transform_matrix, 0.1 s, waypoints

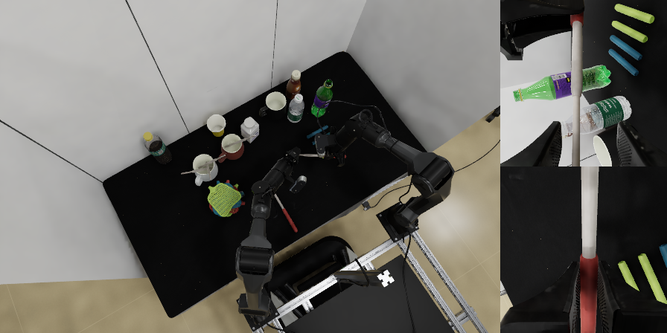R 314 -172 163, 1 29 -96, 92 -37 -10, 13. L 366 -63 189, 39 -82 -42, -8 42 -90, 42. Camera 85 254 1362, 26 -13 -96, -49 -87 -1
right matrix: 0.387 0.922 0.012 0.314 0.880 -0.374 0.293 -0.172 0.274 -0.102 -0.956 0.163; gripper: 0.013
left matrix: -0.918 -0.082 0.387 0.366 -0.384 0.420 -0.822 -0.063 -0.095 -0.904 -0.417 0.189; gripper: 0.042

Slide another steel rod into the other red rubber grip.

right matrix: 0.387 0.922 0.010 0.313 0.882 -0.373 0.287 -0.175 0.269 -0.102 -0.958 0.161; gripper: 0.000
left matrix: -0.917 -0.076 0.391 0.366 -0.388 0.396 -0.832 -0.063 -0.091 -0.915 -0.393 0.195
